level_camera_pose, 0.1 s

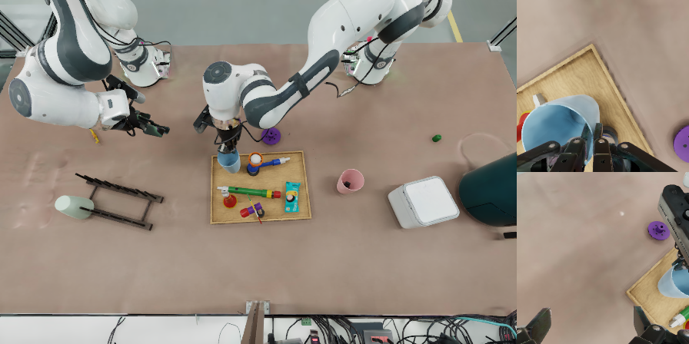R -335 682 414, 37 86 34, 80 -11 -59, 85. L -106 803 381, 0 99 -11, 43 10 90, 4. Camera 933, -2 94 34, 100 2 0
R416671353537586534580489441085 L473701345500599489543510590004

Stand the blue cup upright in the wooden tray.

R414671353535587534581490442085 L471703346497600494542507590000
